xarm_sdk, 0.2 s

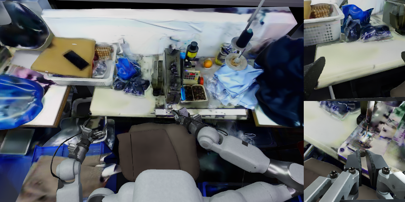R 493 -89 146, 69 43 -59, 53 -85 0, 12. L 418 337 155, 93 -24 -28, -25 -97 1, 100. Camera 55 37 1089, 47 0 -88, 3 -100 1
right.set_servo_cartesian([492.6, -89.0, 145.7, -179.9, -53.9, 31.9])
right.set_gripper_position(103)
left.set_servo_cartesian([418.0, 336.7, 154.7, 177.8, -73.8, -12.5])
left.set_gripper_position(850)

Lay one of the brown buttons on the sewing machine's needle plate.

right.set_servo_cartesian([496.4, -84.2, 140.8, -179.8, -54.0, 31.6])
right.set_gripper_position(0)
